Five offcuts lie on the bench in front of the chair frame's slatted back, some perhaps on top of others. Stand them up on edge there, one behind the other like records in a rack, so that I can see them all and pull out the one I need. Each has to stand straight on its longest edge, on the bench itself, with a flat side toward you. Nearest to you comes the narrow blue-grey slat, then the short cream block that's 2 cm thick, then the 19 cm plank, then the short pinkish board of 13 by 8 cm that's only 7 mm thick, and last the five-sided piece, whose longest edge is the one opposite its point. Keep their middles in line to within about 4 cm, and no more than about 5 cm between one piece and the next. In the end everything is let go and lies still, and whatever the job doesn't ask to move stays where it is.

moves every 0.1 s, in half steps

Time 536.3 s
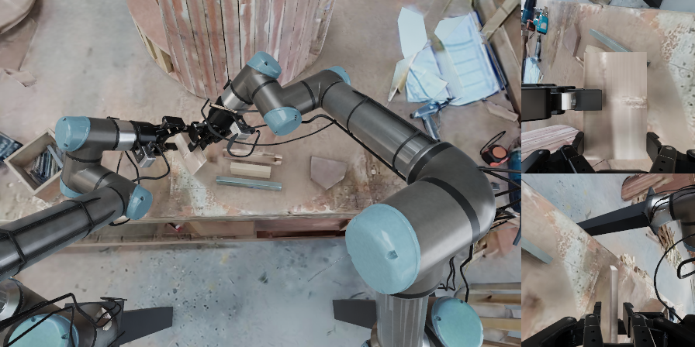C568 R457704348438570466438429467030 L450709359562571534437570467076

R500498500502500499471
R500500500502500499471
hold
R500498500500500500480
R500498500500500500493
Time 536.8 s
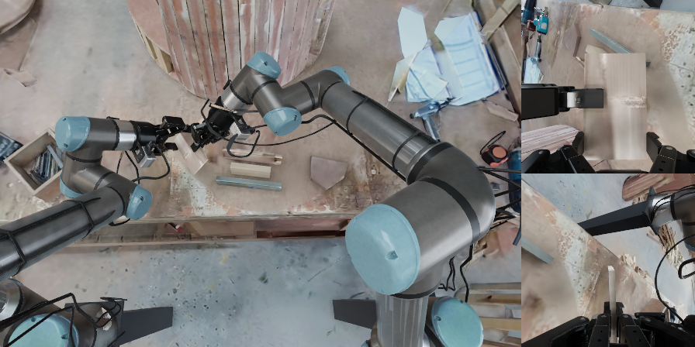C568 R457705348438571466438429466008 L450709359562571534437570467076

R500498500500500500493
R500498500500500500493
L500502500500500500514
L500502500500500500512
L500502500500500500512
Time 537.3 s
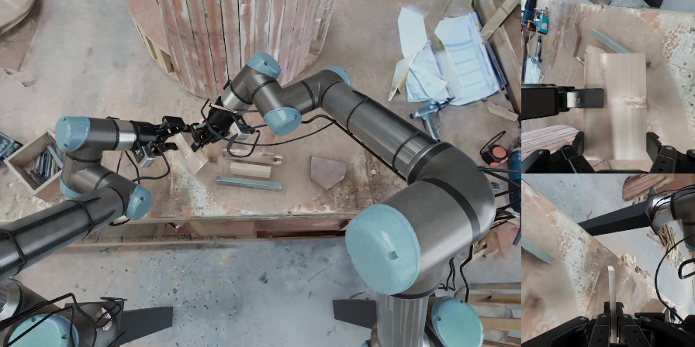C568 R457705348438571466438430466008 L450709359562571534437571467076

L500502500500500500512
L500502500500500500512
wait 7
L492490496
L485482491
L468462482
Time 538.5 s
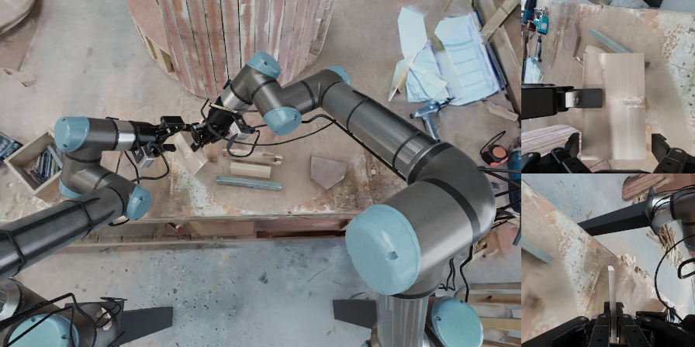C568 R457704348438571466438429466008 L450708358562571534437571467088

L455446474
R504502502502498499493 L456442476
R508502504504496499493 L463444478
R538508516521482491493 L475452487
R569514530538470483493 L485458491
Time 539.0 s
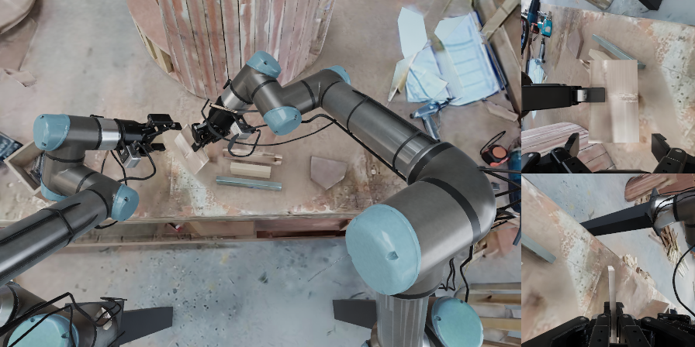C568 R459705348440573467438431462008 L444701355562571534437570467088

R612522550561446471493 L492464496
R648530567578428460493 L496466498
R675534579583410451493 L498474501
R691536587586398444493 L500482500
R690534586575394440493 L500488500
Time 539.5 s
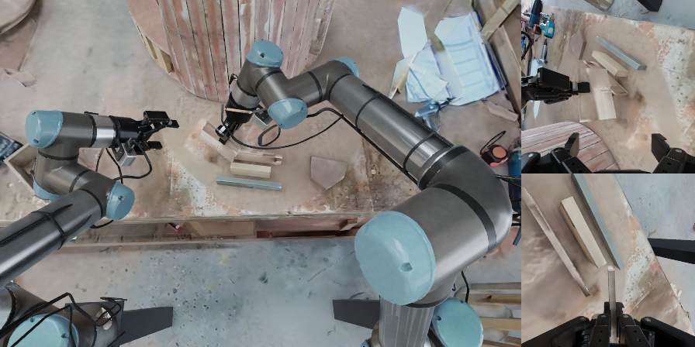C568 R480710358467593482450466420008 L443697355562571534437570467088

R686530584565394437493 L500492500
R650524566548416445493 L500494500
R614518549534434456493 L501496502
R572510531521458471493 L501496502
R542506515512476483493
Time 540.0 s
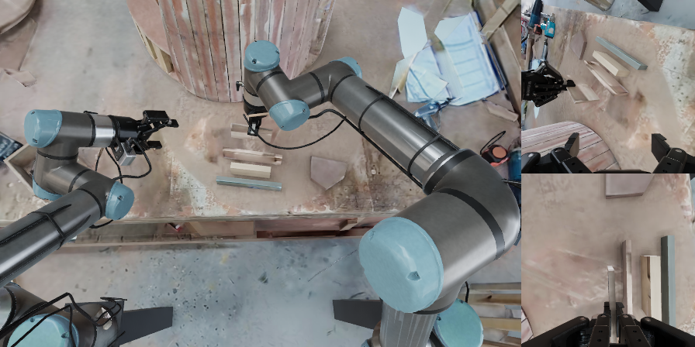C568 R500713367495600498482497402008 L443696355562571534437571467088

R523504507505488491493
R511502501502494496493
R506502501
hold
hold
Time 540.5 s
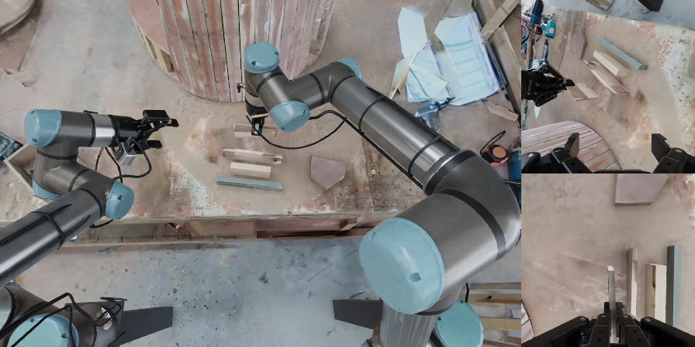C568 R503713368499600500488500401008 L443696355562571534437571467088

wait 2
R500520500
R500540500500504500493
R500576500500506500493
R497608500500510500493
R497616500500510500493
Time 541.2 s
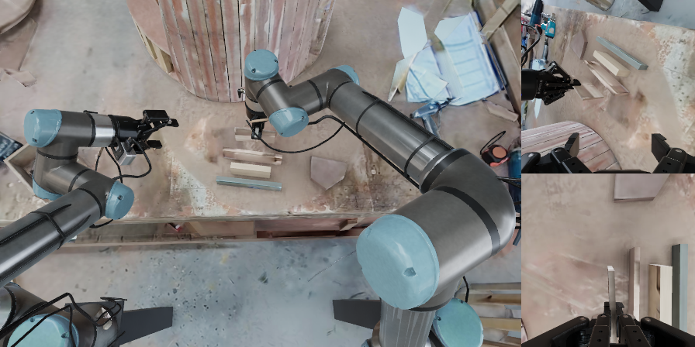C568 R503721368499600500486500401008 L443696355562571534437571467088

R497612500500510500493
R499584498500508500493
R499556498
R499534498
R499518498
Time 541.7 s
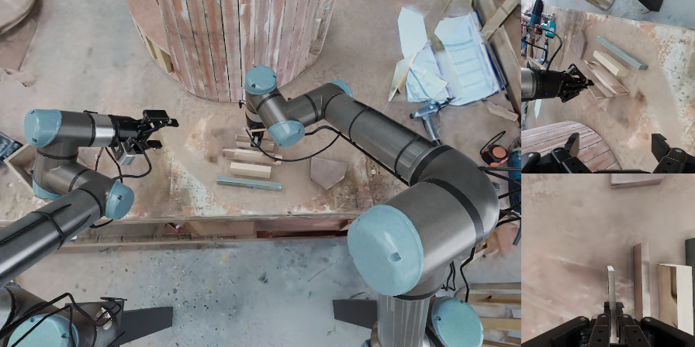C568 R503732368499600500482500402008 L443696355562571534437571467088

R497510500
R497506500
hold
hold
hold
hold
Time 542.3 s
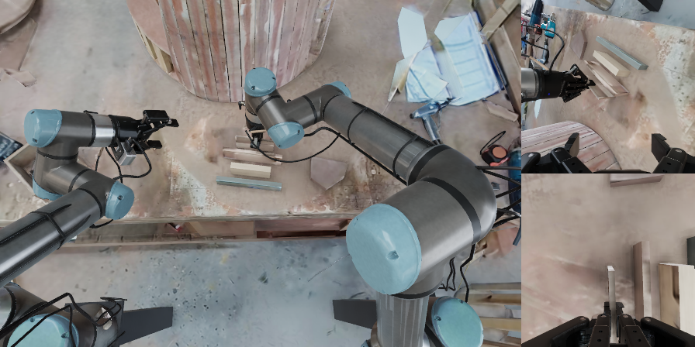C568 R503733368499600500482500402008 L443696355562571534437571467088

R500498500500498500529
R500498500500498500529
R500498500500498500529
R500498500500500500529
R500498500500500500524
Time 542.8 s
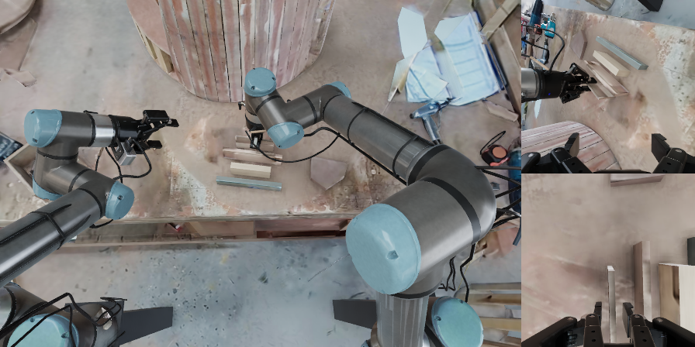C568 R503733368499600500482500402033 L443696355562571534437571467088

R500498500500500500507
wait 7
R501496502
R501496502
R500468500
R500442500
R500410500
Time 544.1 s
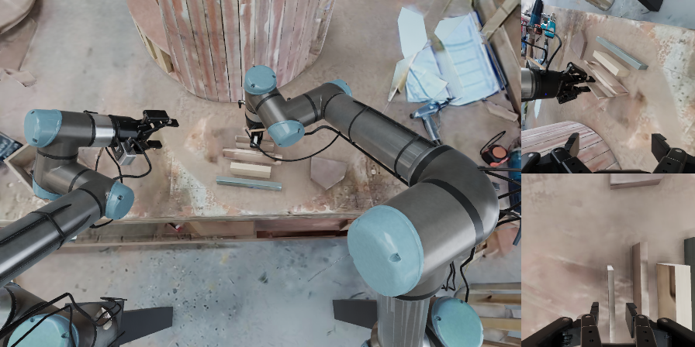C568 R503730368499600500482500402037 L443696355562571534437571467088

R500386500
R503394500500502500500
R504410499500504500500
R521442494500524500500
R538470491499542498500
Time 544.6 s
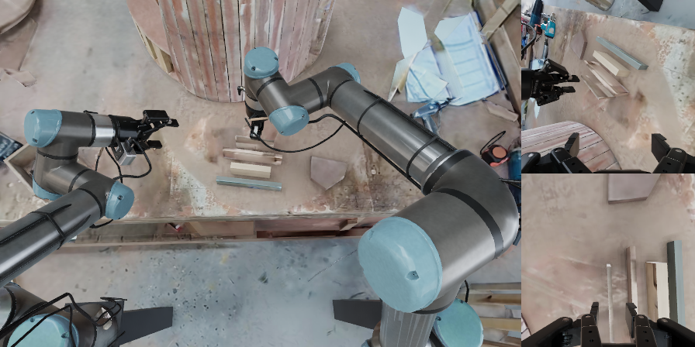C568 R503716368499600501479500402037 L443696355562571534437571467088

R571492481497578500500
R598508473497608500500
R630518465497644500500
R652524458498672501500
R669528453500690500500
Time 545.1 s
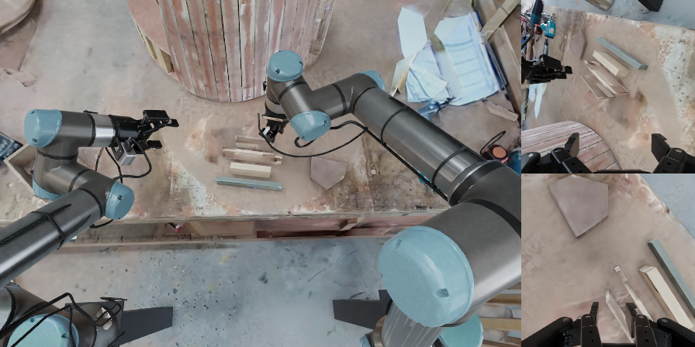C568 R519716364500600500428500431037 L443696355562571534437571467088

R678530449500702500500
R684530446500706500500
R688530446497710500500
R691530446497712500500
R692532445497714500500
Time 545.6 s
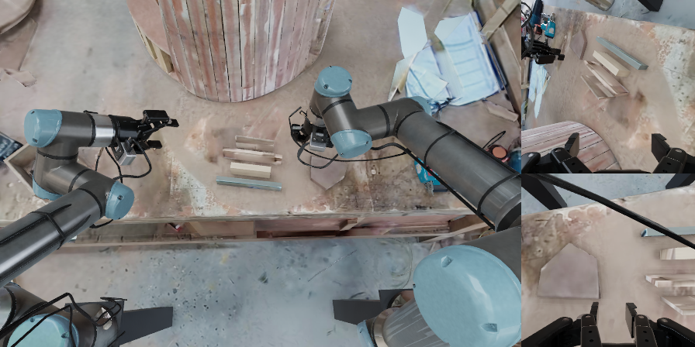C568 R543720358500600500401500517037 L443696355562571534437571467088

R678542449500702500500
R665552451500688500500
R635570459500654500500
R607584465500622500500
R573574477500582500500
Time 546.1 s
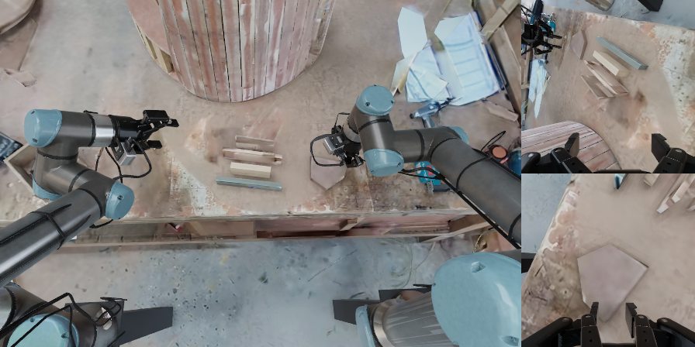C568 R568728351500600500462500592037 L443696355562571534437571467088

R545562483500552500500
R525542490498530501500
R512528493497516500500
R506516495497508500500
R502510496
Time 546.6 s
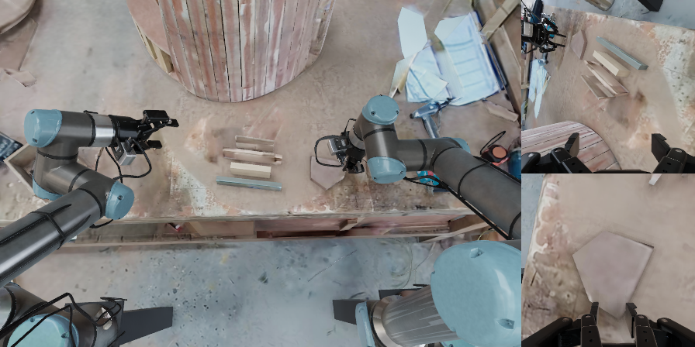C568 R572734349500600500478500598037 L443696355562571534437571467088

R502508496
R502506496
R503506498
R502504499
hold
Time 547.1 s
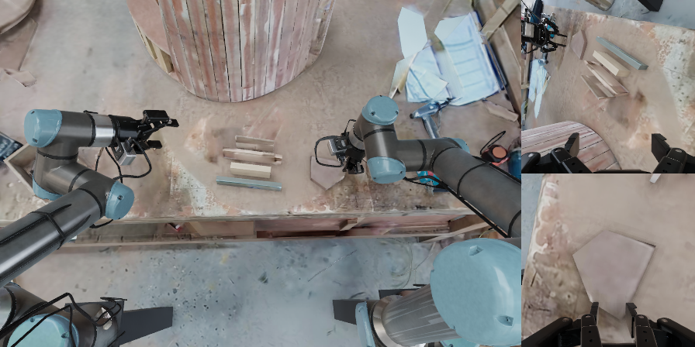C568 R573734349500600500479500598037 L443696355562571534437571467088

hold
hold
hold
hold
R500498500503500500540
R500498500503500500540
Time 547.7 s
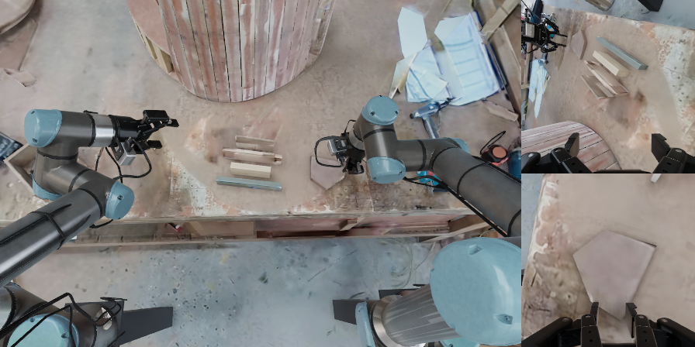C568 R573735349500600499479501598037 L443696355562571534437571467088

R500500500503502500540
R500500500500504500540
R500520500500504500540
R500540497500504500528
R500562497500502500514
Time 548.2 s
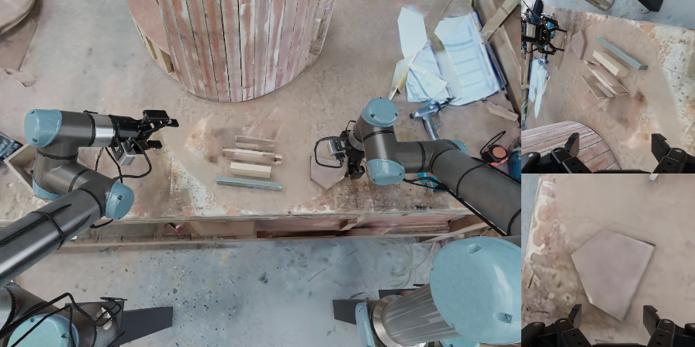C568 R573736349500600500480500598079 L443696355562571534437571467088

R500580497500502500512
R500572497500500500507
R499560498
R500542500
R500526500
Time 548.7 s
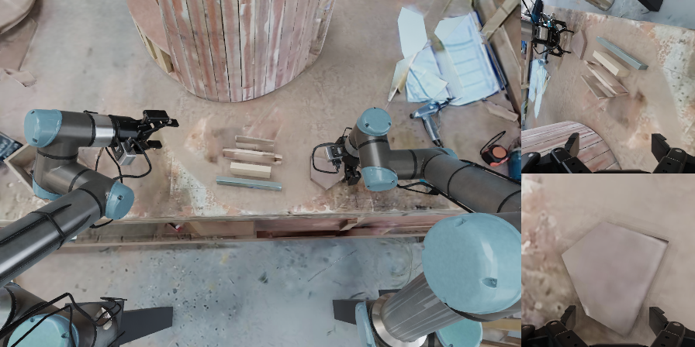C568 R573745349500600501481499598088 L443696355562571534437571467088

R500516500
R500508497
R500506497
R500504497
hold
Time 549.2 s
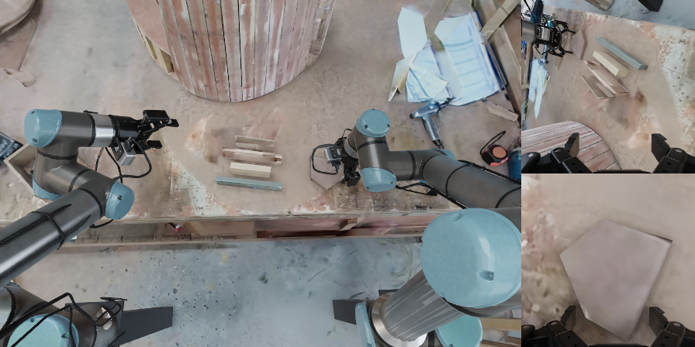C568 R573747349500600501481499598088 L443696355562571534437571467088

hold
hold
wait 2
R500498500500500500460 L512500499500500500460
R500498500500500500460 L523500497500498500460
R500498500500500500460 L555498493500496500460
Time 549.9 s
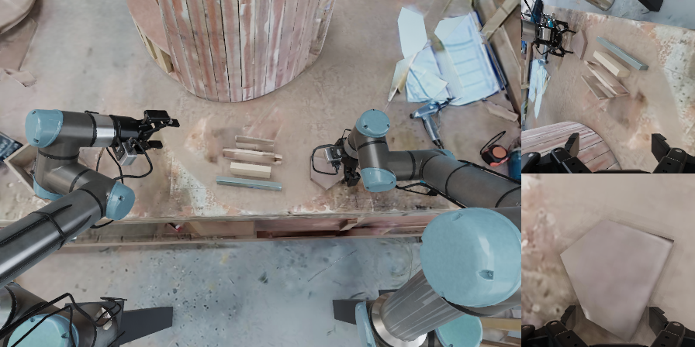C568 R573747349500600500481500598084 L445696355562571534437571467083

L585498490500494500490
R500492503500500500460 L629498484500492500467
R500486503500500500460 L664498480498490501482
R500448503500500500460 L692496478497488500500
R500412503500500500460 L711494476499486498500
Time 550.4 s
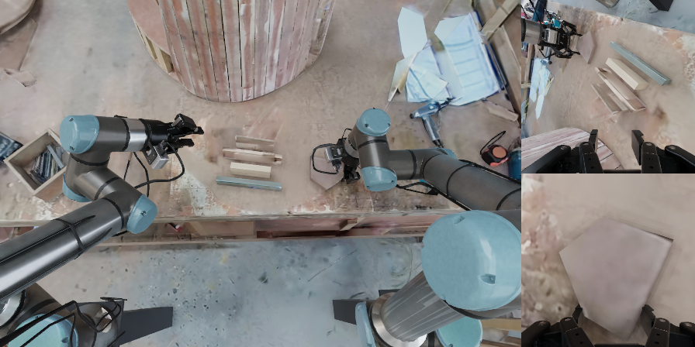C568 R573745348500600500481500598070 L464695353560571536439570464045

R497378502498502501490 L722494473499484498500
R493356501498506504490 L726494472499484498500
R464368500483524518490 L728494471500484500500
R436388499470540533490 L726494469500484500500
R402412497448562548490 L708494471500486500500
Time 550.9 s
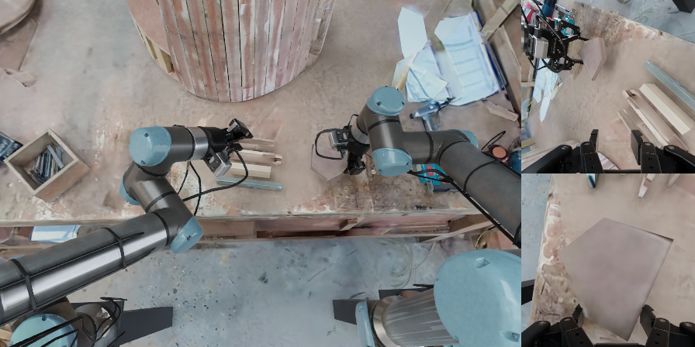C568 R569727348493600494488505599070 L498694349557571541442570459044

R374428497430578557490 L689496473500488500500
R358436496413586557490 L648498479499490498500
R349442498400588557490 L616500483499492498500
R366450500407576547490 L577504491
R387458501418562538490 L552508498
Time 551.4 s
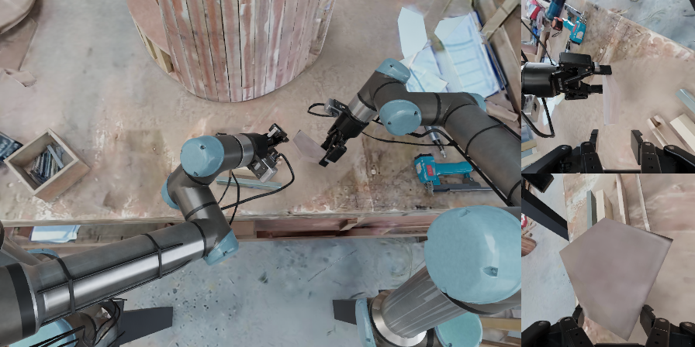C568 R549718347457583464521548586070 L519694346555571544445571456044

R422470504443542524490 L549534518
R452482504463526514490 L556558533
R475490504481514507490 L557568542
R487496503490506503490 L556570543
R494498502 L540552532
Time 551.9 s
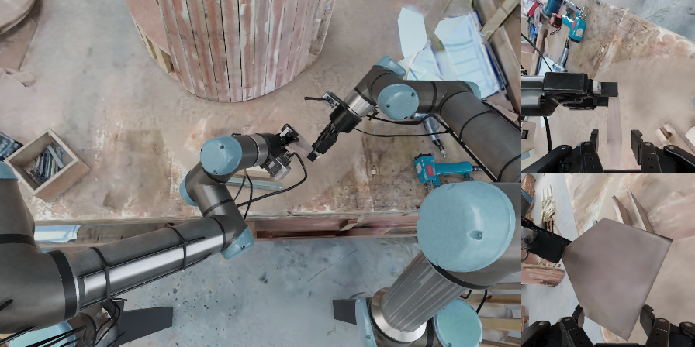C568 R541714348445571456527565571070 L527701350555571544445570455044

L526536520
L514520512
L506512505
L502506503
L501504502
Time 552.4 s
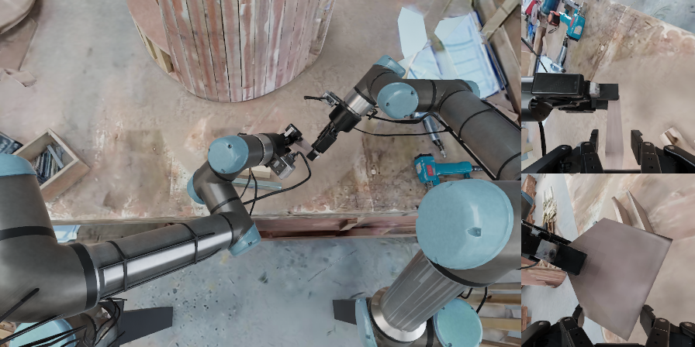C568 R541714348445570455527566570070 L529704352555571544445570455044

hold
hold
hold
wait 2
L500500500501500502460
L500500500501500502460
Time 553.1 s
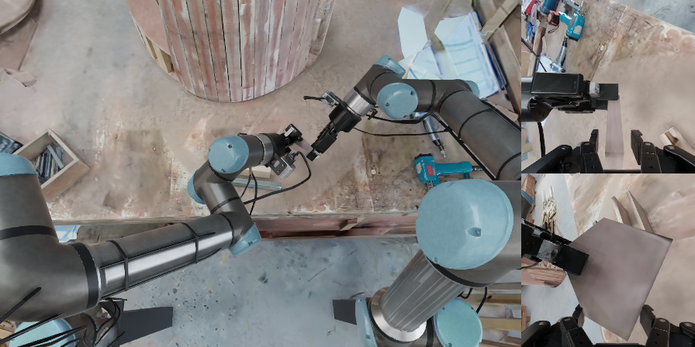C568 R541715348445571455527566570070 L529704353555571544445570455044

L500500500500500500460
hold
L502500499500500500468
L502500499500500500481
L502500499500500500481
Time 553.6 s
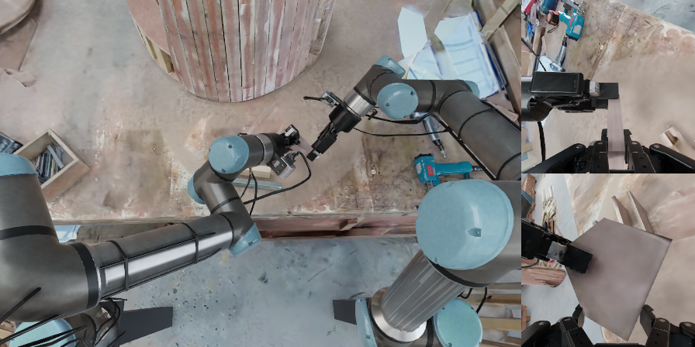C568 R541715348445571455527566570070 L529705353555571544445570455020

L500500500500500500481
R500500500500502500519
R498500501500502500519
R498500501500502500519
R498500501500500500519
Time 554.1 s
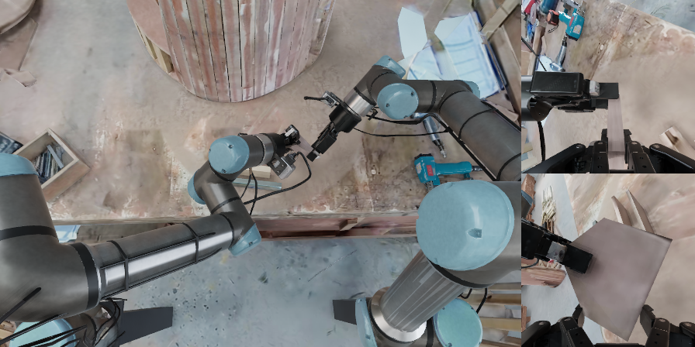C568 R541715348445571455528566570070 L529705353555571544445570455020

R498500501500500500519
hold
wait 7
R506492505
R513484510
R530464522
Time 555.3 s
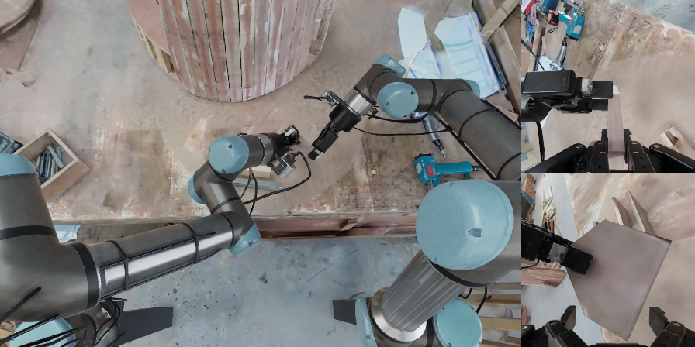C568 R542714348445571455528566570088 L529704353555571544445570455020

R546446533
R568436526 L497500502498498501490
R586432517 L494500505496496501490
R608430500 L469500529475482510490
R625430489 L448498553454466515490
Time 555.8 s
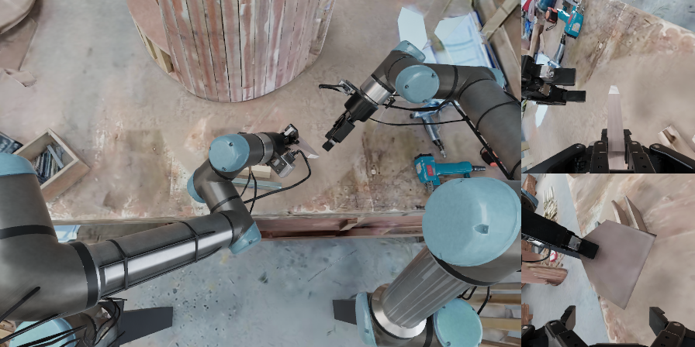C568 R552705351445571455528566570088 L528705354553573543445568451020

R625434482 L417496582432444527490
R622440479 L392494606417426536490
R591454483 L375492619411410546490
R561468488 L363494626410400554490
R535480493 L375494609425408553490
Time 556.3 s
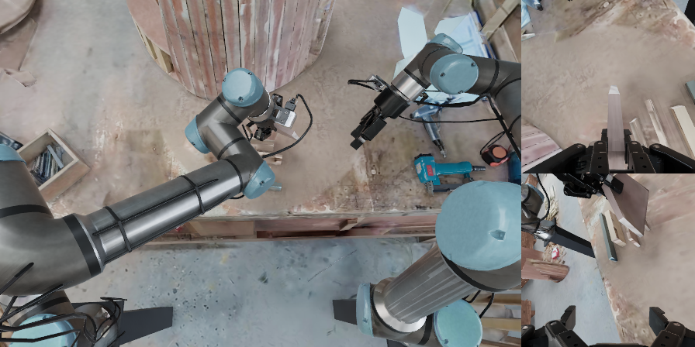C568 R568698349445571455528566570088 L514705370524594523462531413020

R518488497 L388492594438418551490
R509494498 L419492565458440537490
R504496499 L447494539474462525490
L470496520487480513490
L485498509493490508490
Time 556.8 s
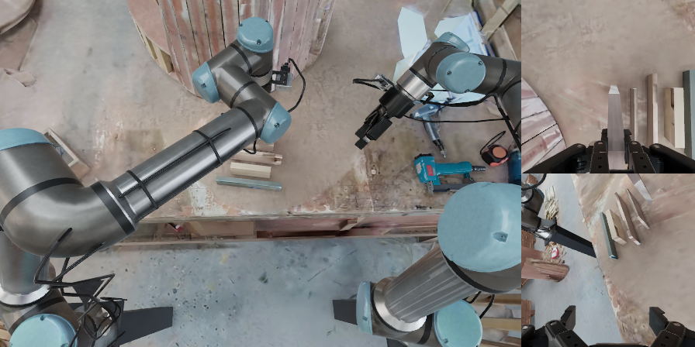C568 R570696348445571456528566570088 L502704379502600505486506401020

L494500505498496504490
L497500502
hold
hold
hold
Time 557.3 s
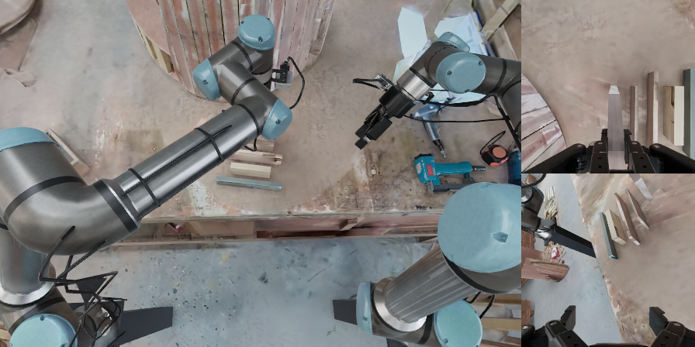C568 R570696348445571456528565570088 L502704380500600505487505401020

hold
hold
hold
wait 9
L500518500
L500536500
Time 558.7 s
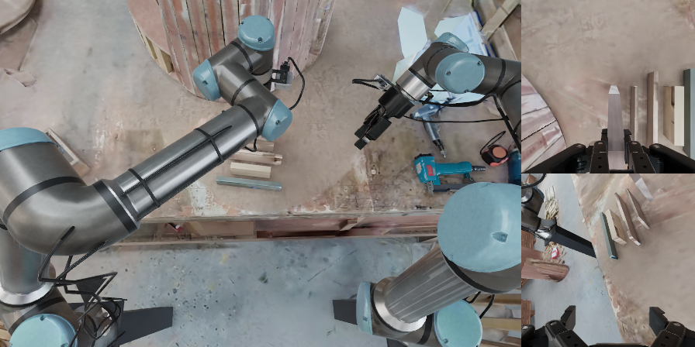C568 R569697348445571455528566570088 L502704380500600505487505401020

L500572500
L500604500
L500628500
L500638500
L500616500
